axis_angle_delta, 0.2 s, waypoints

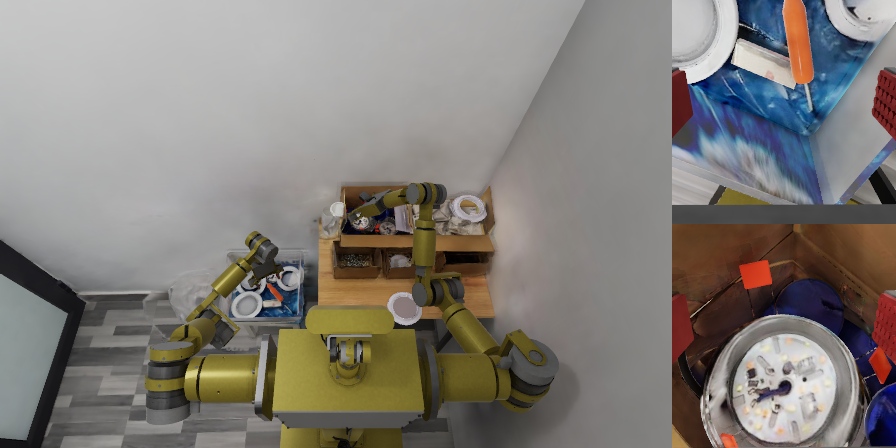R 624 -46 172, 42 45 -79, 72 -69 -1, 81. L 496 310 -175, 0 0 -100, 51 -86 0, 83. Camera -183 30 1258, 56 -1 -83, 0 -100 0

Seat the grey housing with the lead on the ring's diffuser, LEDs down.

right position: 0.3 0.4 -0.9; rotation: 0.97 -0.24 0.09 0.1; gripper: 8.3
left position: -0.3 0.0 -0.3; rotation: 0.00 0.92 -0.39 0.3
